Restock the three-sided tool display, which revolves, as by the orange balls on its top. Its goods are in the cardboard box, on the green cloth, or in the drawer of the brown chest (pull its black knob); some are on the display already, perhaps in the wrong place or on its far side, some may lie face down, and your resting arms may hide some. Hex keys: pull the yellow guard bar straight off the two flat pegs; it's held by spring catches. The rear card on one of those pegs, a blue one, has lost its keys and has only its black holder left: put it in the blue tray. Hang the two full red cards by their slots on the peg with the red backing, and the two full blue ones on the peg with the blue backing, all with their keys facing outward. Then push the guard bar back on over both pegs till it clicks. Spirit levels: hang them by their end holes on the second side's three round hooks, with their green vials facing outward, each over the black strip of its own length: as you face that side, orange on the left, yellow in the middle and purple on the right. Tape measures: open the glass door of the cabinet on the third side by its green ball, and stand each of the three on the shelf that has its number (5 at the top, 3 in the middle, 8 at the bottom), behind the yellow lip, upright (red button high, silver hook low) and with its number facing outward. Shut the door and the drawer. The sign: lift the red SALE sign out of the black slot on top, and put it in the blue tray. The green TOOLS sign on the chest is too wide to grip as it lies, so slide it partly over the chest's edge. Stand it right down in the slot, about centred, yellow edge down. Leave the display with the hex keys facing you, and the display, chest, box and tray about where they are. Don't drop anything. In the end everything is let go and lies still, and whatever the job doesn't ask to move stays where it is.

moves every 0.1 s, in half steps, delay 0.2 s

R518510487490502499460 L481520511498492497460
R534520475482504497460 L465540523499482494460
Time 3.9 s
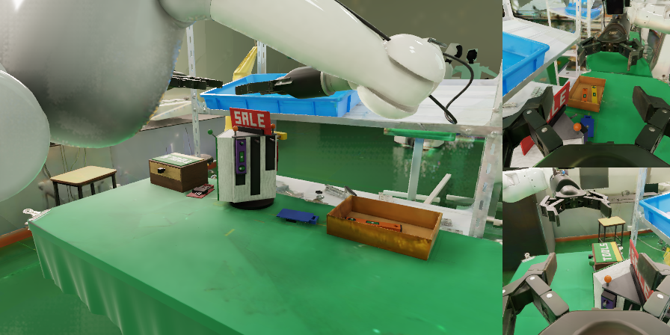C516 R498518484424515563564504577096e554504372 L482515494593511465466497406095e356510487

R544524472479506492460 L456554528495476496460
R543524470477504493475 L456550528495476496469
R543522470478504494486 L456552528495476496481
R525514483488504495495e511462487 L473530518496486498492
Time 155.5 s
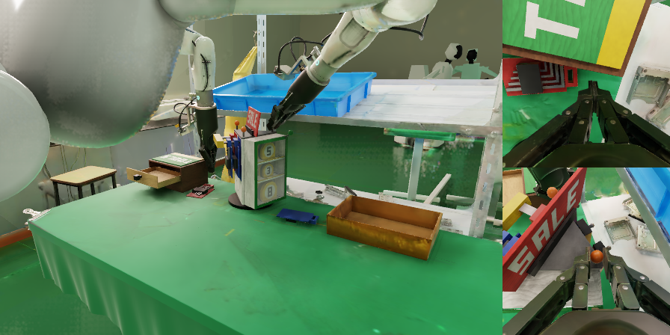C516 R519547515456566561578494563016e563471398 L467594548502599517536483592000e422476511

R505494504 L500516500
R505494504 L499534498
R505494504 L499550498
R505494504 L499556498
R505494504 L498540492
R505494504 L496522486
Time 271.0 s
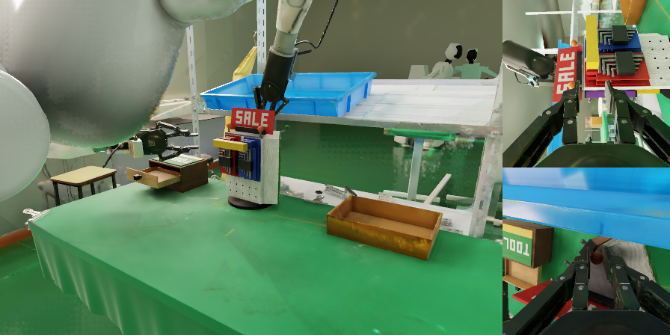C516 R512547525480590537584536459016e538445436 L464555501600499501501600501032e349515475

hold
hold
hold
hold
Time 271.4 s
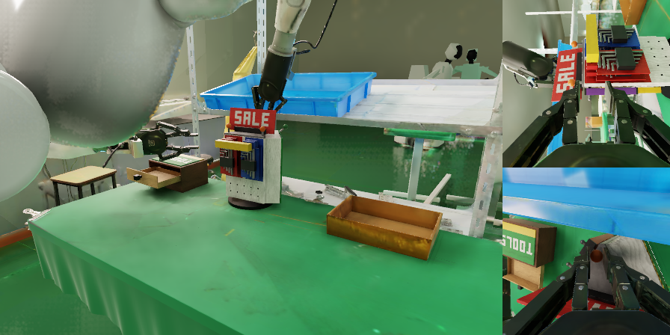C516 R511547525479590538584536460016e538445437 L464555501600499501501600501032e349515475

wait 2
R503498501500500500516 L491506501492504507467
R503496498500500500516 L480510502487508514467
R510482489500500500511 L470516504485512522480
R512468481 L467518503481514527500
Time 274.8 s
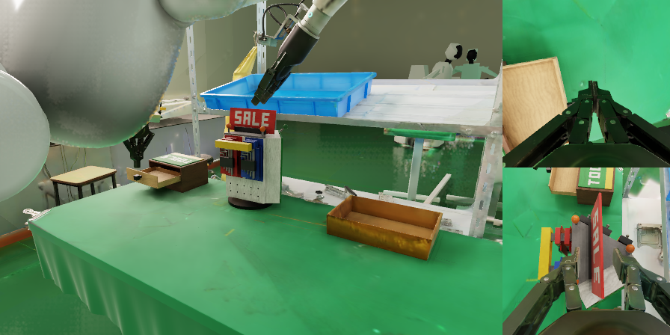C516 R508528508447579532550499586042e549451427 L411580510494597477433479429000e376468510

R501506497 L481508507507494519500
R501506497 L488506503504496511500
R501504497 L489504504503498510500
Re498488497 L483506503504496511500e532474502
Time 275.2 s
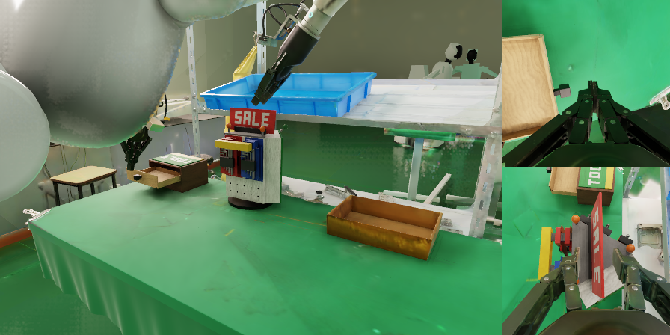C516 R508528508447579531550499586042e549451427 L407581511481596481440473424000e384463512

Re498486497 L483506503505496513500e536470502
R502498503 L489504504507496512500
L488506503507496512500
L488504503503498510500
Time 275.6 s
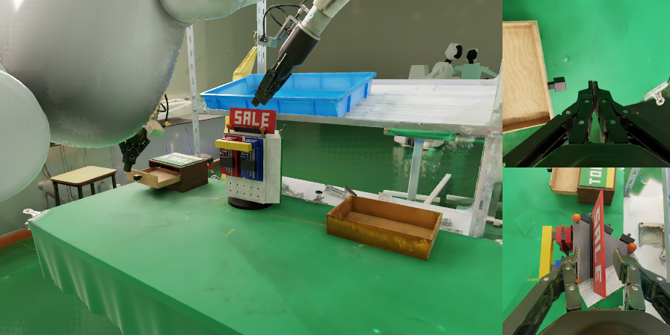C516 R508528508447579531550500586042e549450427 L404582511474595484446472421000e390460513

L494502501e518486499
L496500500e511486498
hold
hold
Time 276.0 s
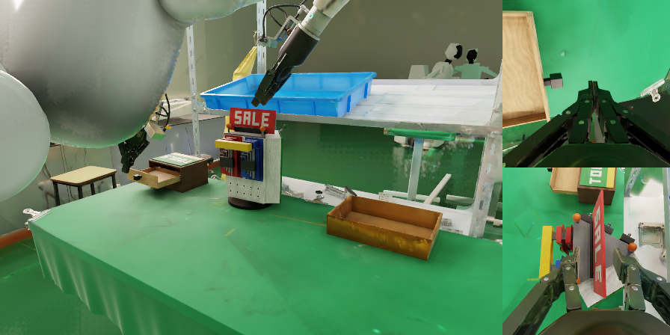C516 R508529507447579531550500586042e548450427 L402583511470594485447470420000e393459513

hold
hold
hold
hold
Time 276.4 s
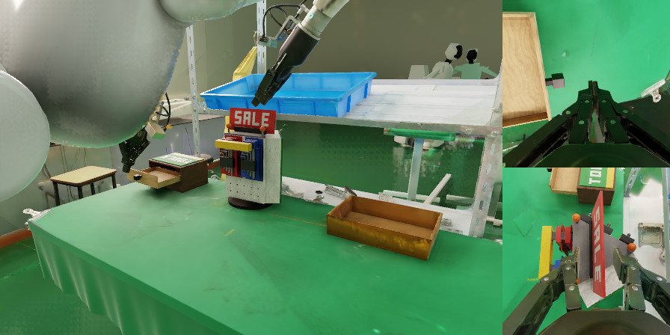C516 R508529508447579531550500586042e548450427 L402583512470594485447471420000e393459513

R490512506
R481524511
R484522505
R490520503
R490520506
R489520504
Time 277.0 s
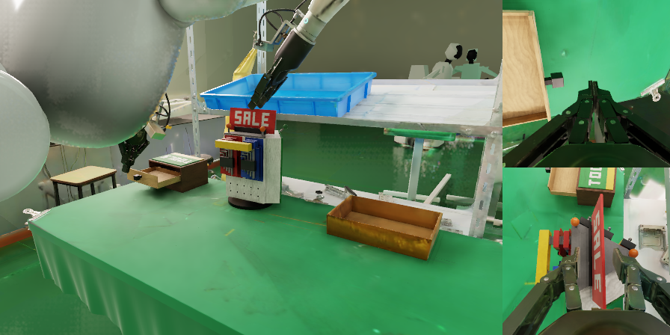C516 R505532510447579532550499586042e549451427 L402583512470594485447470420000e394459513

R489516502
R492514502
R492514502
R492516502
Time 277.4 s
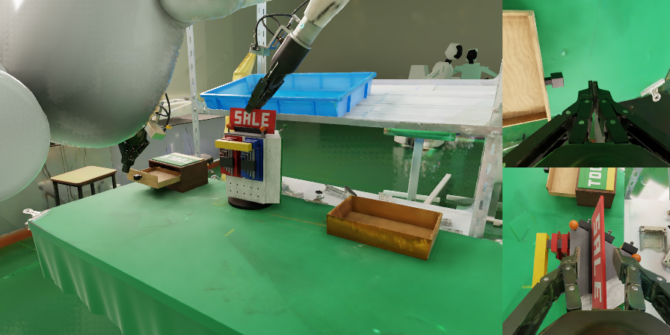C516 R503534511447579531550499586042e549452428 L402583512470594485447470420000e394459513

R494514501
R497510499497500499460
R499506498497500499460
R500504496498500501471
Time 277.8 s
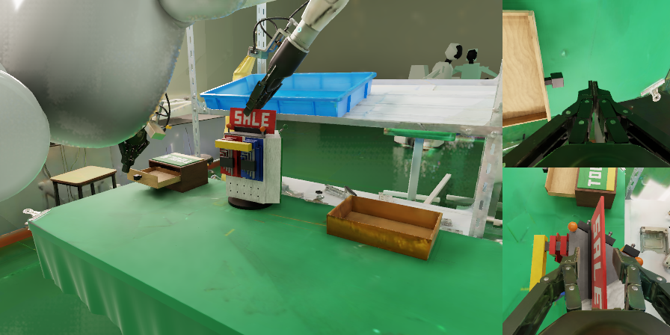C516 R501536512447579531550499586029e548453428 L402583512470594485447470420000e394459513

R500504496500500500491e503494494
R502504499e501494495
R503504498
R503504498
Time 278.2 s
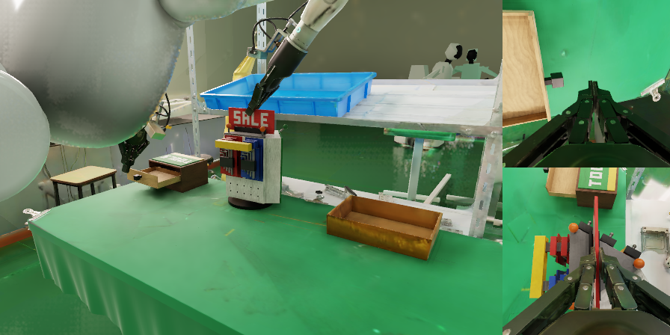C516 R501536512447579531550500586004e548452429 L402583512470594485447470420000e394459513

R503504498
R503504498
R503504498
R503504498
R503504498
R503504498
R503504498
R502504499
R502494499
R502484499
R502464499
R496446505
R503426533509506488497
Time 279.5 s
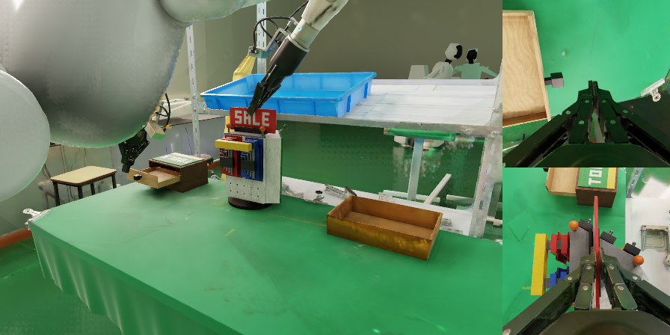C516 R502534511448580531551500586004e547449428 L402583512470594485447470420000e394459513

R511414558515510475497
R517408569520510470497
R520416565520510470497
R519422568522510471497
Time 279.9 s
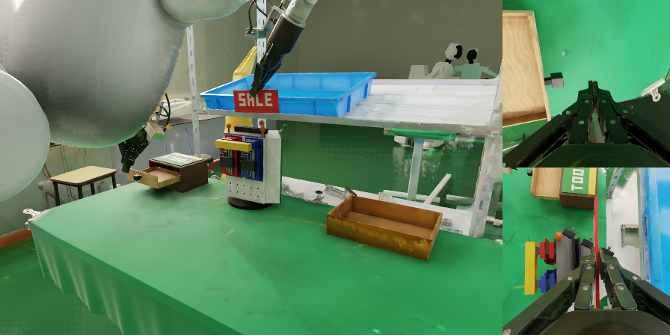C516 R506519521462583541556486581004e543438427 L402583512470594485447470420000e394459513

R523426570523510472497
R521444567521508476497
R519462563517508478497
R517474553515506482497
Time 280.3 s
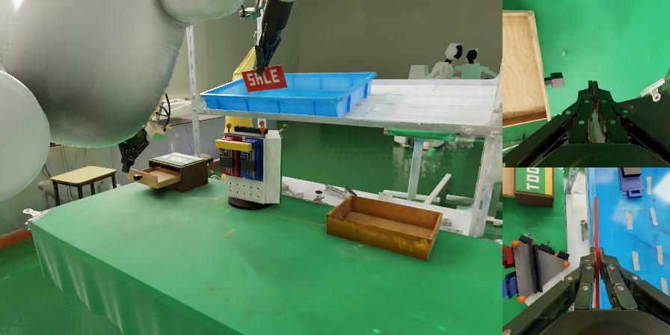C516 R512504535482581556558463573004e536427425 L402583512470594485447470420000e394459513

R517484557516506484497e487500514
R523494563516506484497e487508521
R519500563515504482497
R521506564515506482497
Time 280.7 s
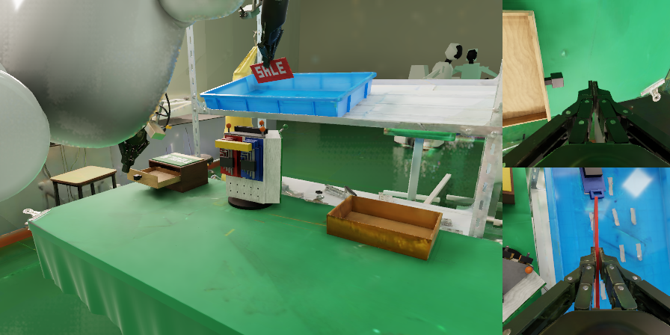C516 R518502547496576565556448564004e532425427 L402583512470594485447470420000e394459513

R521512564515504482497
R520516562516504484497e489524532
R510510536508502490497e500522521
R506510538510498489497
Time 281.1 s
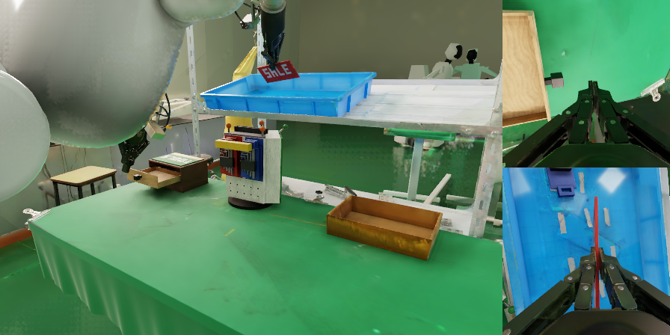C516 R524504560509567573553435554004e529426432 L402583512470594485447470420000e394459513

R517508557518504487497
R519520556517502485497
R516514560522500482497
R521512564528500484497
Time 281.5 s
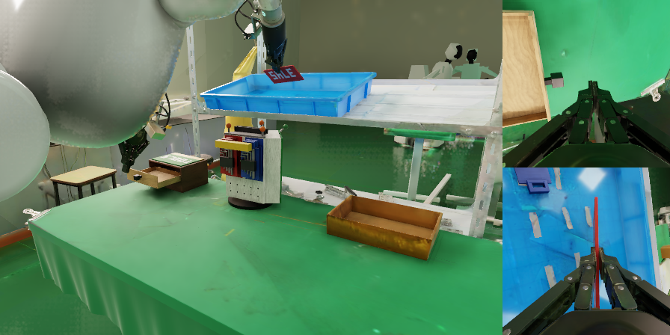C516 R529507570516559579549426546004e529434438 L402583512470594485447470420000e394459513

R511510547520498486497
R508508537521498488497
R512500544531500489497
R512528528522498490497e524616509
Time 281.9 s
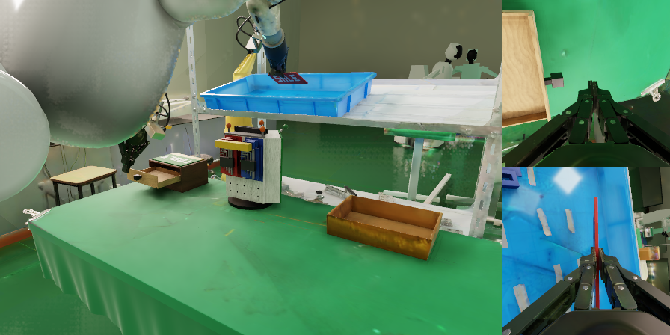C516 R533508581521542588542415531004e532450443 L402583512470594485447470420000e394459513

R507534512511500496497e517592502
R507526505507502500497
R504518502
R503516501
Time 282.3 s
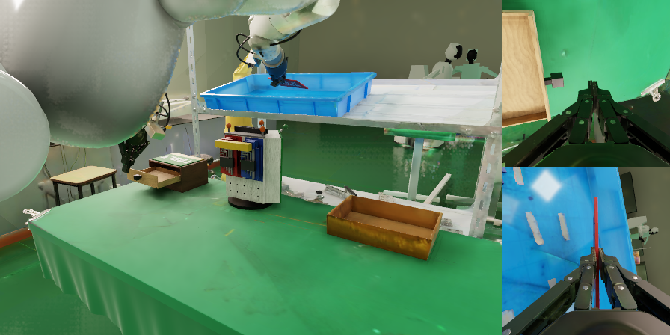C516 R534515584522532592538410522004e535466444 L402583512470594485447470420000e394459513

R503514501
R503510501
R501508502
R499508503e501526497
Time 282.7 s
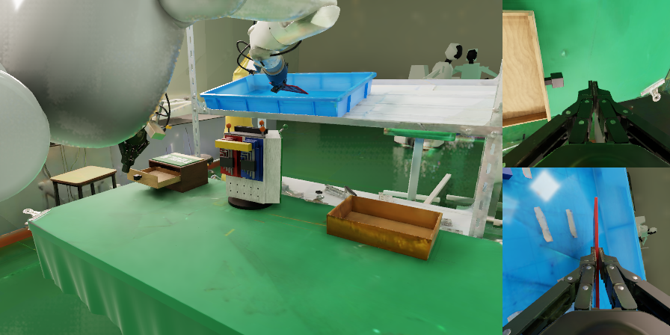C516 R534520584522531592537410522004e536472444 L402583512470594485447470420000e394459513

R498510504e501528497
R503510501
hold
R501496502
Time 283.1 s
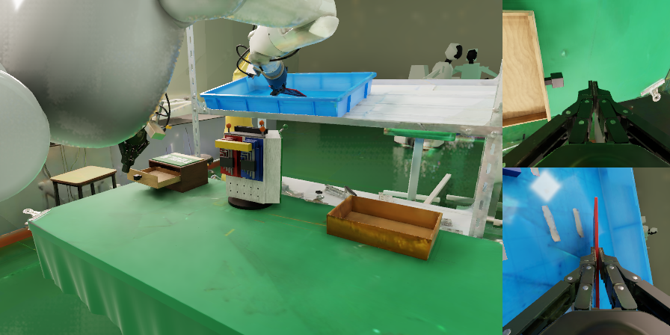C516 R534522584522531592537410522004e536475444 L402583512470594485447470420000e394459513

R501494502
R501494502
R501494502
R501494502
R501496502
hold
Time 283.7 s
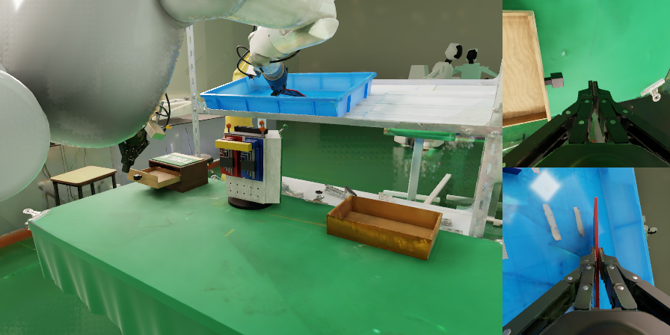C516 R534523584522531592538410521004e536476444 L402583512470594485447470420000e394459513

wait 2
R498498501500500500515
R498498501500500500515
R498498501500500500512
hold
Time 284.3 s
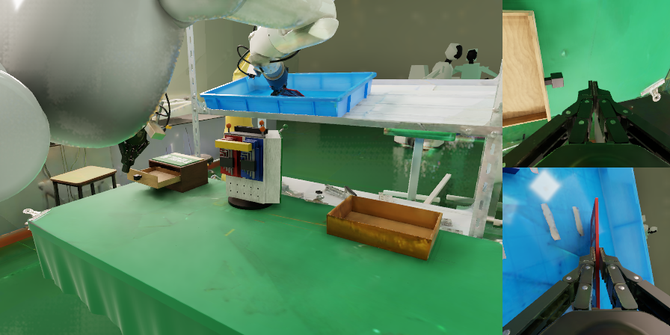C516 R534522585522531592538410521015e535476444 L402583512470594485447470420000e394459513

hold
hold
hold
R497492483493500500500
R493486469488502500500
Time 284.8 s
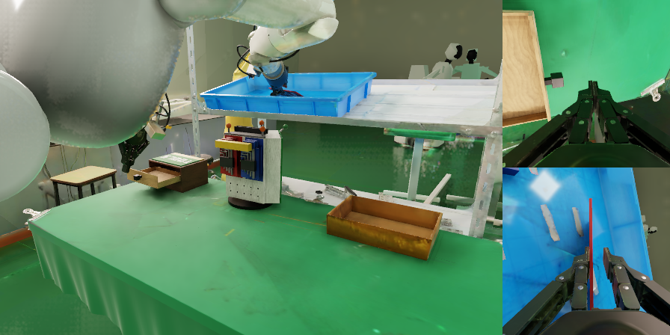C516 R534522585522531592538410521018e536473444 L402583512470594485447470420000e394459513

R495472459486502504500
R495470452481502504500
R499440459483502503500
R497424467486502504500e501422481
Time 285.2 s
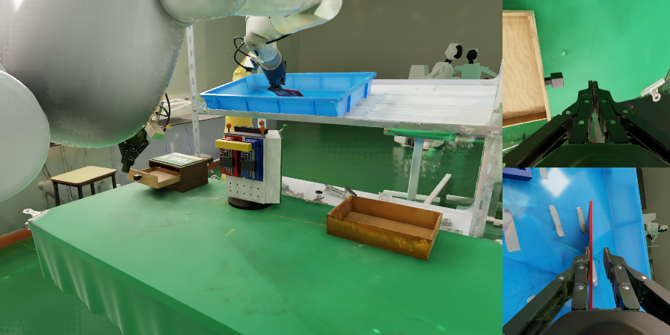C516 R532517577522541588539413531018e536463443 L402583512470594485447470420000e394459513

R502450483495502503500e502466487
R503490494
R506508494
R505504497
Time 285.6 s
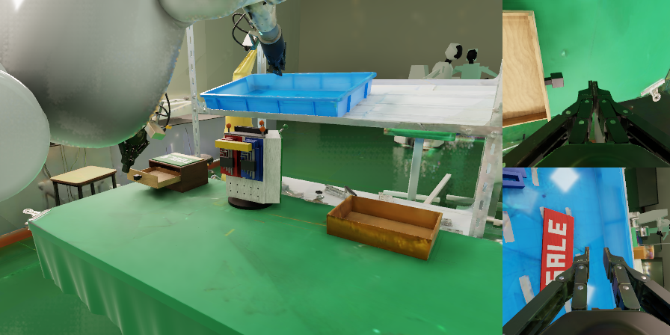C516 R531507573522546586540415535018e536451441 L402583512470594485447470420000e394459513

R505504497
R503504498
hold
hold
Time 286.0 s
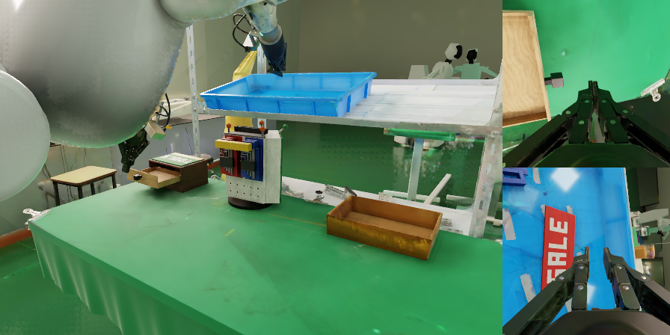C516 R531507573522546586541416535018e537451441 L402583512470594485447470420000e394459513

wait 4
L501518502
L502536503502502499500
L500554504502506499500
L503564505500506500500
L515542521502504499500
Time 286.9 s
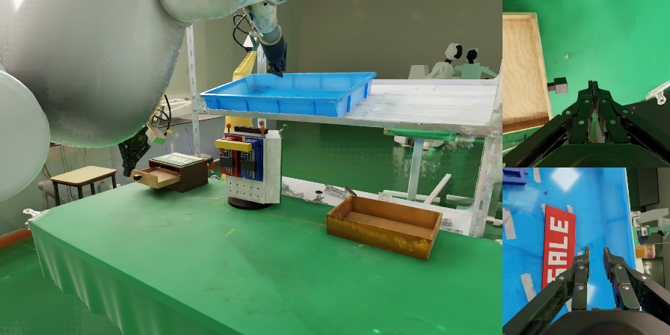C516 R531507573522546586541416535018e537451441 L403589512470595486446472421000e395462513

L528514537504502495500
L536502546506500494500
L536502546506500494500
L537500543504502495500
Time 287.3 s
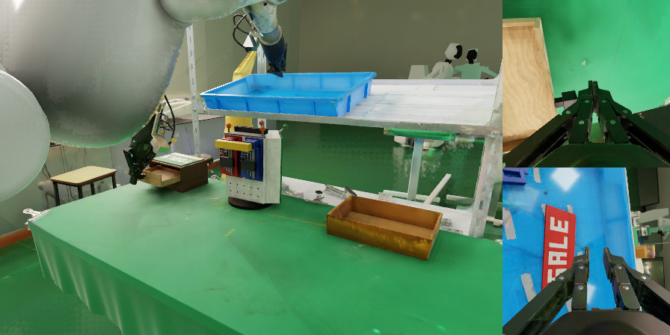C516 R531507573522546586541416535018e537451441 L407594518472595489444474421000e398466514

L537500543503502494500
L522500522
L516502519503498498500
L521502525503500498500
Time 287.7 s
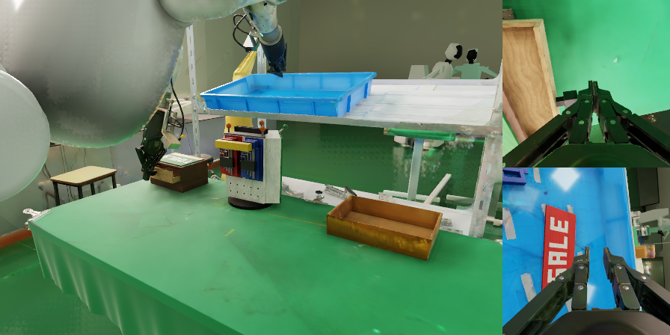C516 R531507573522546586541416535018e537451441 L414594527476597492442479421000e402467514

L523500528502500496500
L513500514
L510500508502500499500
L511502510
